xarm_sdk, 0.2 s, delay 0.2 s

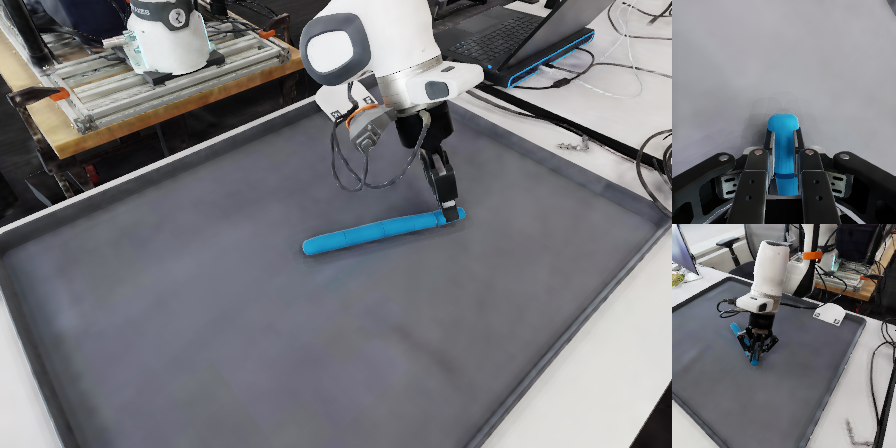R 685 89 28, 51 2 -86, 67 -63 39, 17. Camera 926 -347 478, -53 46 -71, 65 76 1
arm.set_servo_cartesian([685.0, 89.3, 28.5, 155.8, -19.5, 55.2])
arm.set_gripper_position(161)

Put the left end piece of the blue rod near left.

arm.set_servo_cartesian([683.0, 104.2, 56.2, 159.5, -18.0, 54.9])
arm.set_gripper_position(4)
